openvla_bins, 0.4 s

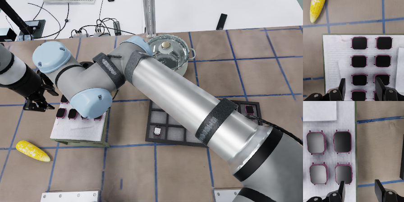R -203 29 649, 6 41 91, 100 3 -8, 49. L -349 -1 587, 5 41 91, 5 -91 41, 49. Camera 813, -5 -41 -91

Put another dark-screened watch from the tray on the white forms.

134 125 131 128 128 128 142 128 128 128 128 128 128 142
